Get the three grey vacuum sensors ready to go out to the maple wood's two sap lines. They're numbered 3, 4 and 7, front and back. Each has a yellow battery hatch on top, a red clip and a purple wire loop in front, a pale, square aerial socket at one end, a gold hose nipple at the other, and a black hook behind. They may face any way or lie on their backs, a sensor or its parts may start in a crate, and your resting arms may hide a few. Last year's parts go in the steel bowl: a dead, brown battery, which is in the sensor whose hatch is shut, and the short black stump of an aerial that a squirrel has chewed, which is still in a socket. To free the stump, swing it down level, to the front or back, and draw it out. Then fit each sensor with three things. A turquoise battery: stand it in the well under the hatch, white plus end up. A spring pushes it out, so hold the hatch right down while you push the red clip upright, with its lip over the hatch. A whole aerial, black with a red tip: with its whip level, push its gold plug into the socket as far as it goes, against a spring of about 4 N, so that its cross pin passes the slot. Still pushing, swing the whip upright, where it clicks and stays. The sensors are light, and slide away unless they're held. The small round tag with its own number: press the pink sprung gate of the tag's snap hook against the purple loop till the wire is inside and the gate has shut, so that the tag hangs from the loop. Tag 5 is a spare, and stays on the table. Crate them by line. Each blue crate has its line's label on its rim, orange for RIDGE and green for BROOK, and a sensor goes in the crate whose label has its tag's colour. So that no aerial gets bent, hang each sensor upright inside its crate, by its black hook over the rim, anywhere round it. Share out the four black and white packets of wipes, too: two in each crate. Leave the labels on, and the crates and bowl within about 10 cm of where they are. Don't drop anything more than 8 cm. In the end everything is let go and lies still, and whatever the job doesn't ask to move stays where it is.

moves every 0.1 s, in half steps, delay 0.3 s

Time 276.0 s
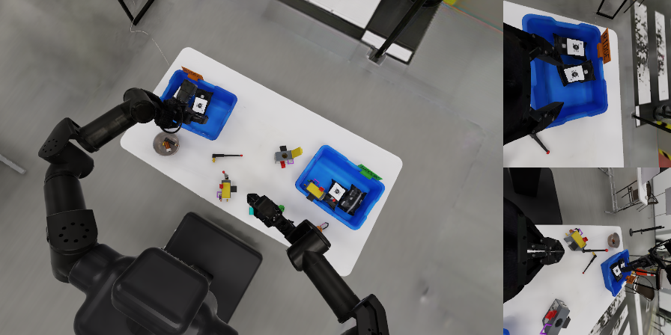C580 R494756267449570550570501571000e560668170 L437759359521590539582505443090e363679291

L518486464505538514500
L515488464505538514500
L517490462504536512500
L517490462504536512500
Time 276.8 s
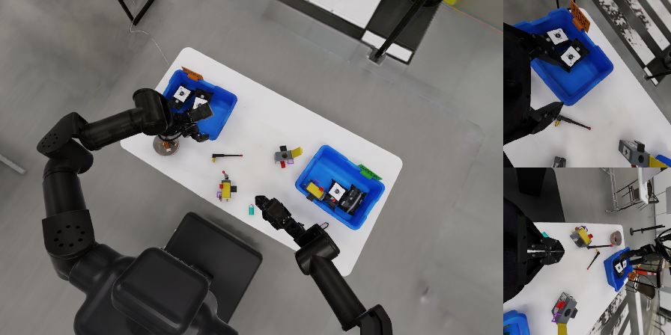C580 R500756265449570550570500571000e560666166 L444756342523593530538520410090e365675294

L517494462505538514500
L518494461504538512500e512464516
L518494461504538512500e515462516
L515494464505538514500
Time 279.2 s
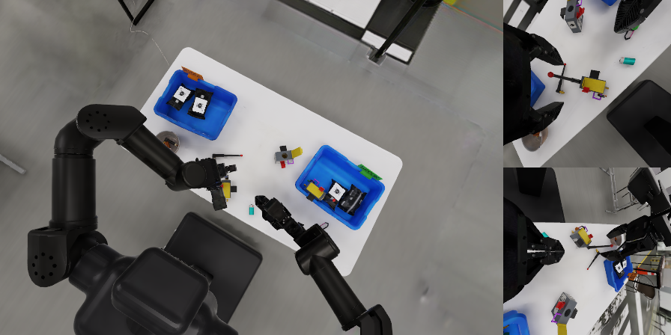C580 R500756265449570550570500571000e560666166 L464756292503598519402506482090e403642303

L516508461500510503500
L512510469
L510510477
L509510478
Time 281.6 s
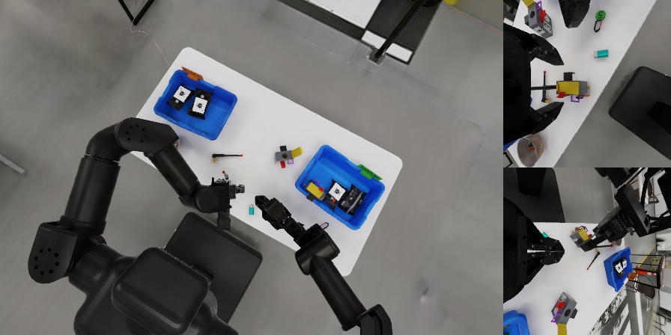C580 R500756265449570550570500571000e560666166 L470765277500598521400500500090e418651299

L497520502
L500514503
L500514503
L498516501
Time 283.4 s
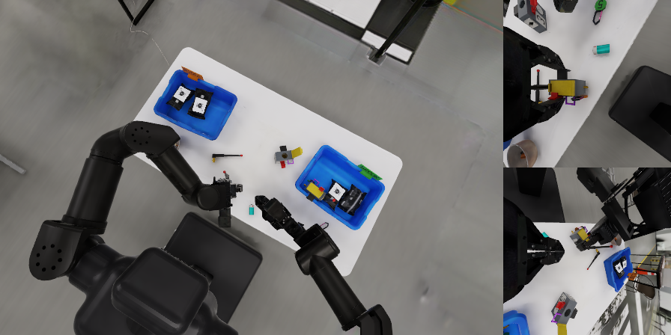C580 R500756265449570550570500571000e560666166 L471772279500598520400500500071e416657300

L506448555502512499490
L497460572504510502490
L497464575504510502490
L497468575504510502490
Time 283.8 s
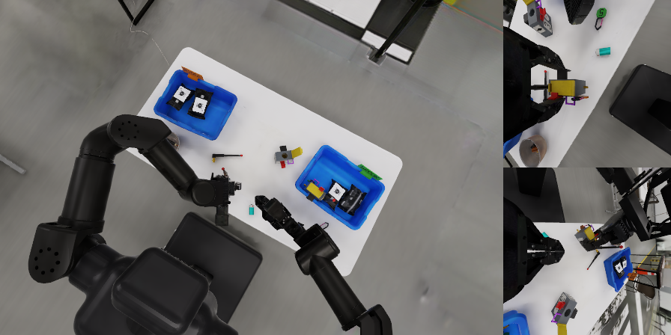C580 R500756265449570550570500571000e560666166 L469763281500598519400499504071e412651301

L496468578504510502490
L496470578503510500490e462478503
L496472578503510500490e465484504
L495474576504510502490
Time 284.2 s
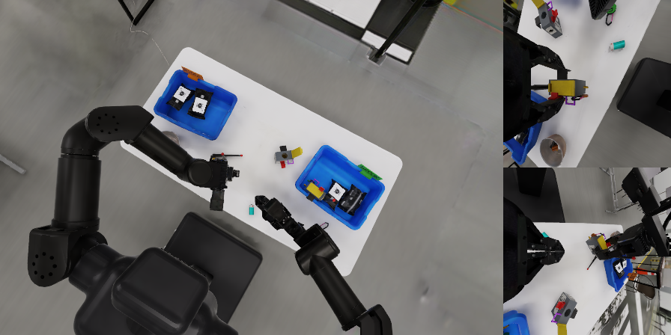C580 R500756265449570550570500571000e560666166 L468757295499598520401496513071e405642303

L496474578504510502490
L496476578503510500490
L496476581503510500490
L496478581504510502490
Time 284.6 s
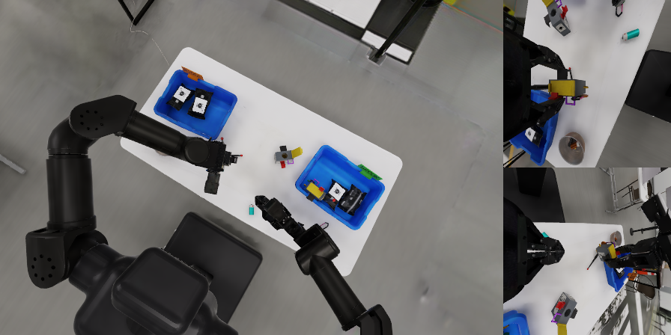C580 R500756265449570550570500571000e560666166 L466753309499598520403494522071e400639303

L496478581504510502490
L496480578504510502490
L497482580504510502490e506506501
L496486578504510502490e508512501
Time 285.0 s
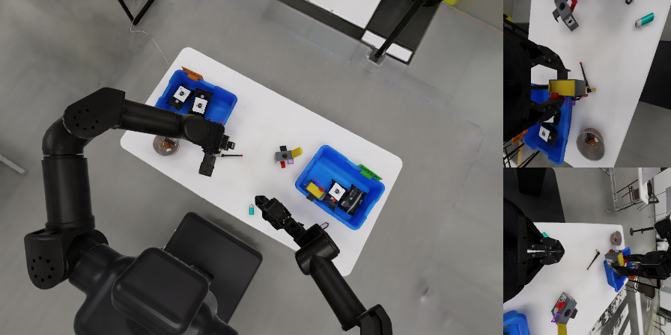C580 R500756265449570550570500571000e560666166 L464750323499598520405492530071e398636303

L498490577503510500490
L498494574503512500490
L497498575503510500490
L496498548
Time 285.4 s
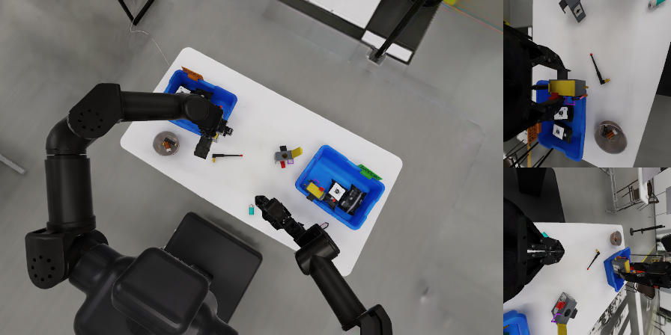C580 R500756265449570550570500571000e560666166 L462748338498598522408490538071e400638303

L499516528503502500490
L500532517
L497532512
L500524510
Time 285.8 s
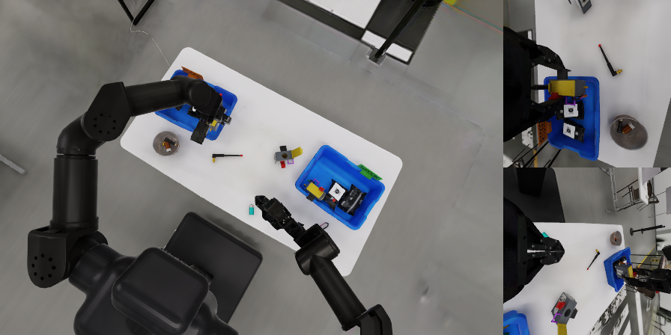C580 R500756265449570550570500571000e560666166 L462749350500597523411490544071e406641302

L505520506
L504518505
L502512506
L502510506
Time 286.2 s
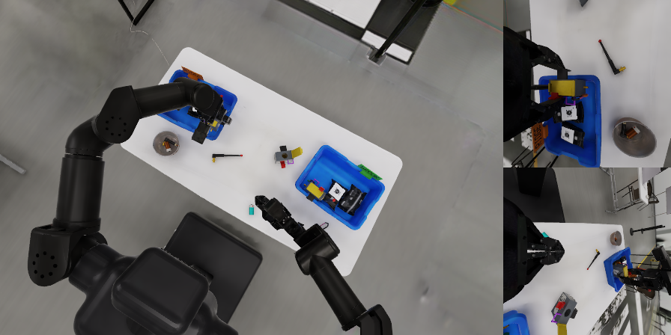C580 R500756265449570550570500571000e560666166 L461755351499597522411489544071e408645302

L504510505
L504510505
L505510504
L505504504
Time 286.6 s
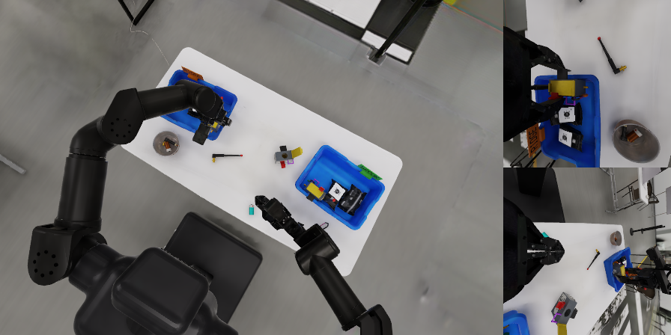C580 R500756265449570550570500571000e560666166 L461759351499597522411489544071e409647302

L505498504
L506494505
L506494505
L505494504
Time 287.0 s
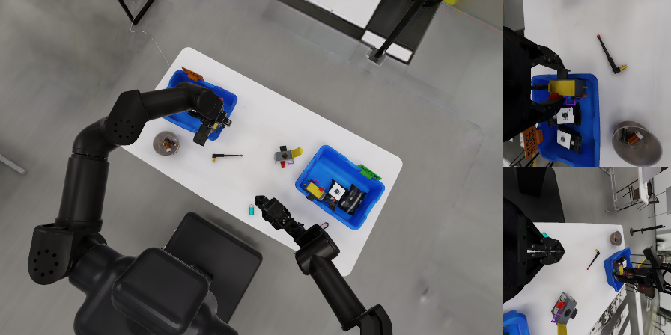C580 R500756265449570550570500571000e560666166 L460761351499597522411489544071e410649302

L505496504
L505496504
L504496502
hold
hold
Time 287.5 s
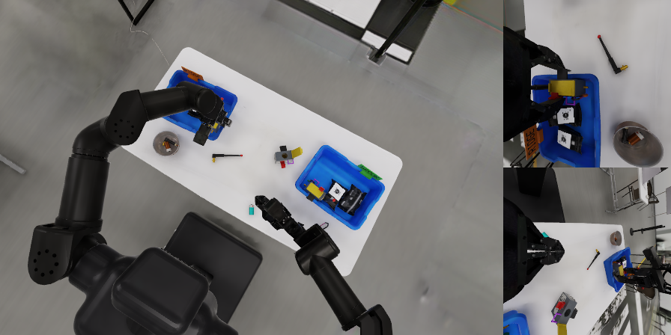C580 R500756265449570550570500571000e560666166 L461761351499597523411489544071e410649302

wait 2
L506498501
L510496503497500500490
L506506501
L498516501
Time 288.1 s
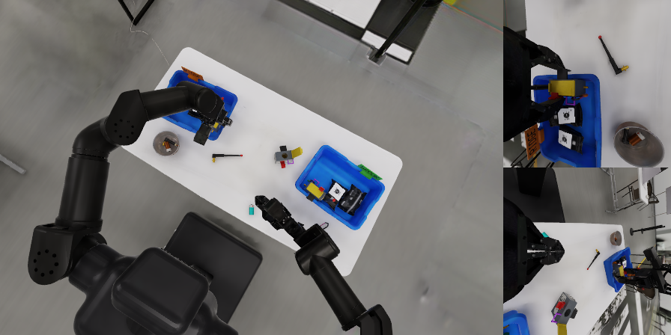C580 R500756265449570550570500571000e560666166 L461761352499597523411489544071e410649302

L494522499
L496520501
L496514501
L494514499
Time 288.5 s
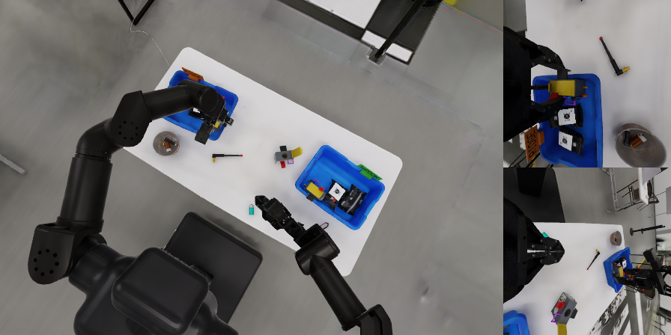C580 R500756265449570550570500571000e560666166 L462762352500598522411490544071e412650301

L496516501
L493520500
L493518500
L494512499
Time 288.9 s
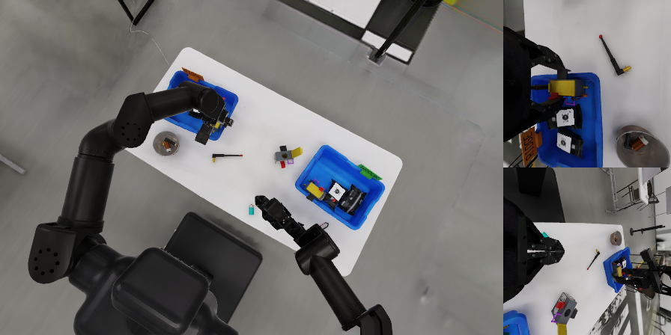C580 R500756265449570550570500571000e560666166 L462764352500598522411490544071e412652301

L496506501
L497504502
L497504502
L496504501
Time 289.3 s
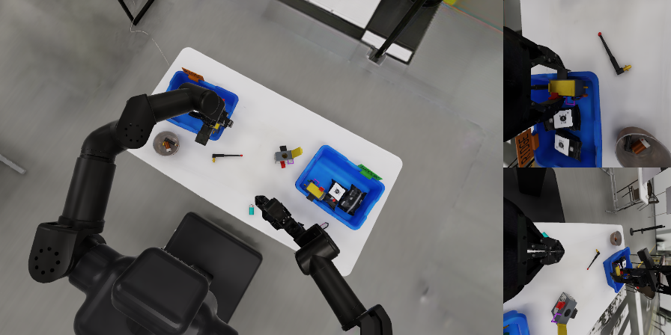C580 R500756265449570550570500571000e560666166 L462766352500598522411490544071e413653301

L494504499
L496502498
hold
hold
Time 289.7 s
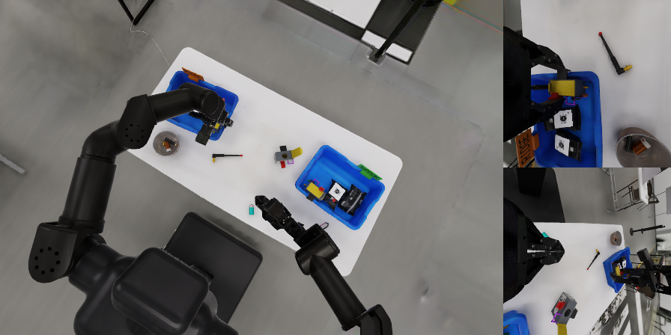C580 R500756265449570550570500571000e560666166 L462766352500598522411490544071e413653301

hold
hold
L498500501502500499514
L500500503502500499514
L500498503500500500512
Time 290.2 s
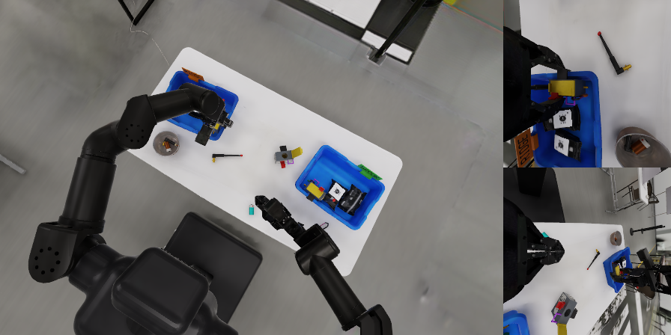C580 R500756265449570550570500571000e560666166 L461767352500598522411490544071e413653301

L502500499500500500506
L502504496
L502502496
hold
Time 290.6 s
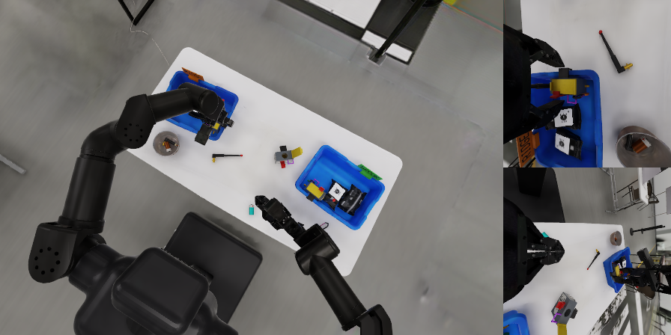C580 R500756265449570550570500571000e560666166 L461766353500597523411490544083e412653301

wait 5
L500474497
L501446494
L514430489499506496500
L524432479498512494500
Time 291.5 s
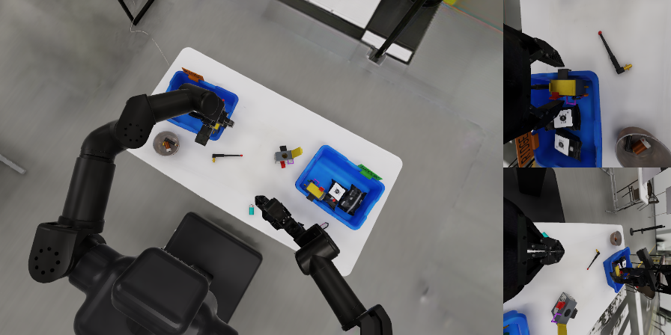C580 R500756265449570550570500571000e560666166 L461766352500597522411490544084e412652301

L539456468498520491500
L550478463499526488500
L552494456499528488500
L554496459500528487500
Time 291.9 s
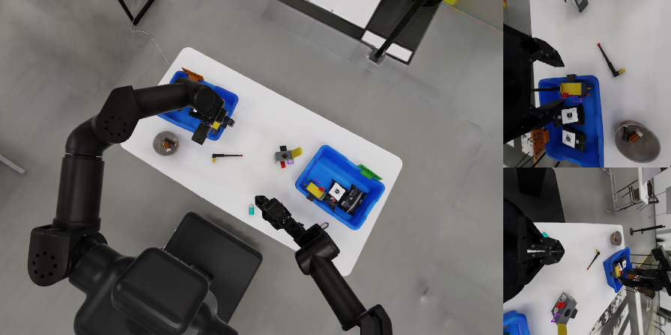C580 R500756265449570550570500571000e560666166 L464754349504598521413493549084e408644302

L554498459500528487478e491506502
L553500458500526487478e492510503
L554508455499526486483
L554510455502528486494
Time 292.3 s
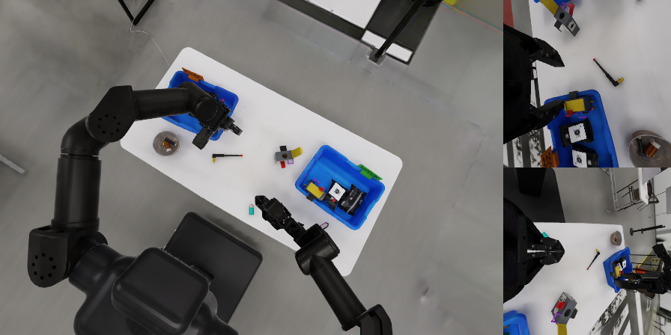C580 R500756265449570550570500571000e560666166 L475752341517597520425500566082e407641302

L552510456503526488500
L554510455503526488500
L554512455505526486500
L552514456505526486500
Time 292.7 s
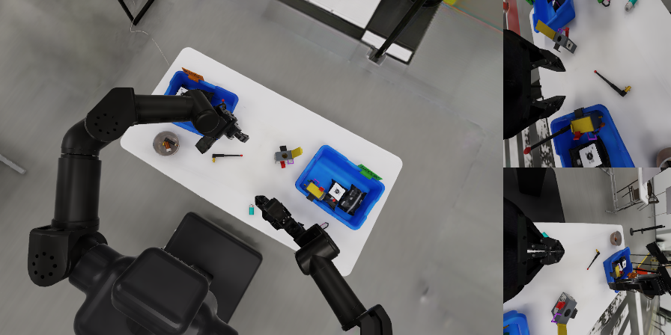C580 R500756265449570550570500571000e560666166 L486753333530594517439505579063e406643302

L551516454505526486500
L553516458506526485500
L552520456508526487500
L550522457508526487500
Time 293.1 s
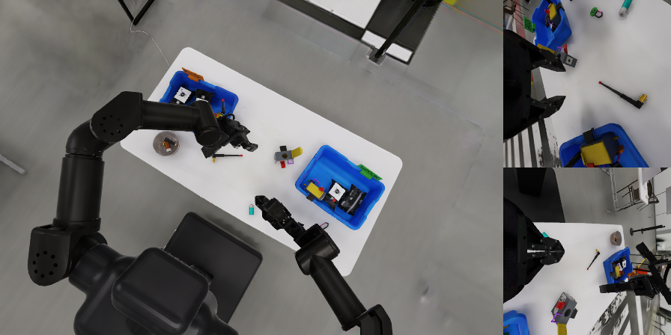C580 R500756265449570550570500571000e560666166 L497755325542590514455507589063e408645302

L527516472502514493500e504526499
L520518477504512495500e502526499
L532514479506514491500
L531516474504514492500
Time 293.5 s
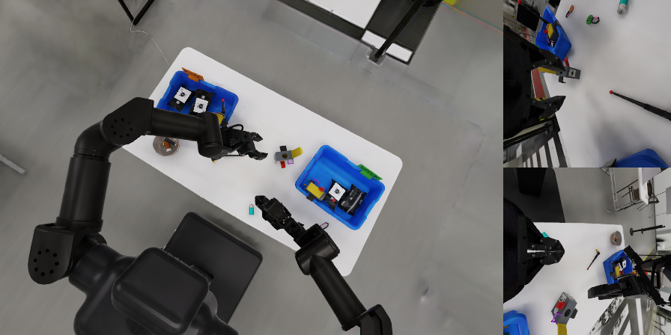C580 R500756265449570550570500571000e560666166 L508758317553584510472506596063e411649302

L516510485502508496500
L511512492502506496500
L514514492504508495500
L512516489503508498500
